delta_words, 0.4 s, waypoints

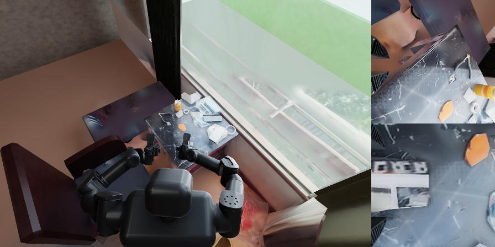R 44 1346 634, 10 86 49, 98 0 -20, 91. L -178 1220 594, 4 77 64, 100 0 -7, 19. Camera 1354, 2 84 54, 100 -3 0

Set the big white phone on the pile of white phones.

R down 1 near 1 close 14 L right 0 tipaway 0 close 1
